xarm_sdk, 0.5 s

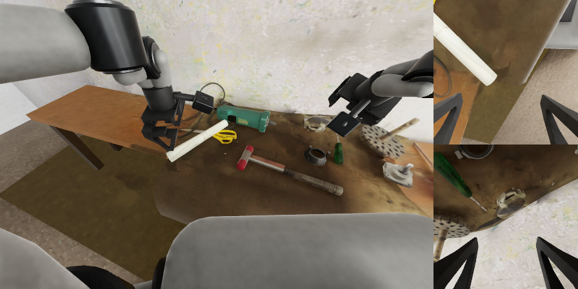R 417 -287 164, 54 -18 -82, 66 70 28, 67. L 356 179 153, 3 0 -100, -100 1 -3, 89. Base. Camera 62 61 411, 70 2 -72, -1 -100 -3
right.set_servo_cartesian([417.1, -287.1, 163.7, 161.5, 29.6, 127.0])
right.set_gripper_position(636)
left.set_servo_cartesian([355.7, 179.5, 153.2, -178.3, -0.1, -90.6])
left.set_gripper_position(843)
base.move(0.0, 0.0, 0.0)

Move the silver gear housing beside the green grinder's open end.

right.set_servo_cartesian([458.8, -306.0, 140.0, 162.8, 19.0, 109.9])
right.set_gripper_position(648)
left.set_servo_cartesian([355.5, 179.5, 153.0, -178.4, -0.1, -90.6])
